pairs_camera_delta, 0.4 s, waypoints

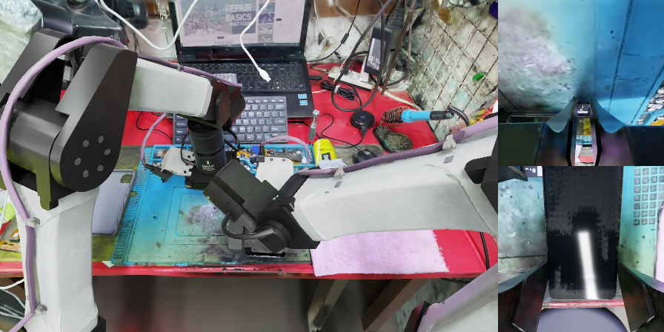R 31 130 606, 3 6 100, 100 5 -3, 75. L -31 59 678, 4 68 73, 6 -73 68, 13. Camera 558, 0 -67 -75

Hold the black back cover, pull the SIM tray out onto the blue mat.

R: position x=+6 y=+1 z=+0 rotation rx=+0.1 ry=+1.5 rz=-0.6 grip=-41 | L: position x=-25 y=-1 z=-3 rotation rx=+0.3 ry=-1.6 rz=+1.3 grip=-13
